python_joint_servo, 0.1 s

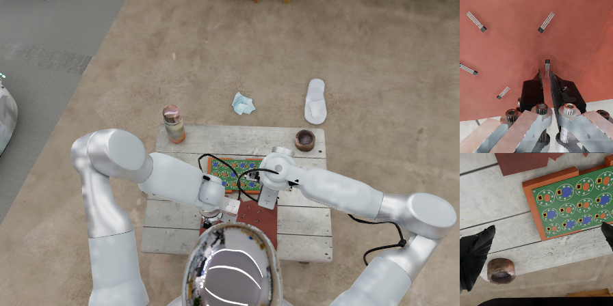R joints 22 49 -57 112 -26 5 -82, 468 -92 450, 30 3 -95, 22 97 10, 94. L joints -56 -79 119 -108 -73 29 17, 358 82 322, 0 1 -100, -97 24 0, 9. Camera -29 -4 1602, 46 3 -89, 5 -100 -1
right.servo_j([0.390, 0.852, -0.999, 1.948, -0.449, 0.082, -1.428])
right.gripper.move(0.094)
left.servo_j([-0.979, -1.377, 2.083, -1.892, -1.281, 0.509, 0.290])
left.gripper.move(0.009)

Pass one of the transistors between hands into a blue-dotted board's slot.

right.servo_j([0.411, 0.743, -1.077, 2.060, -0.540, 0.136, -1.255])
left.servo_j([-0.972, -1.379, 2.082, -1.894, -1.285, 0.513, 0.282])
left.gripper.move(0.000)
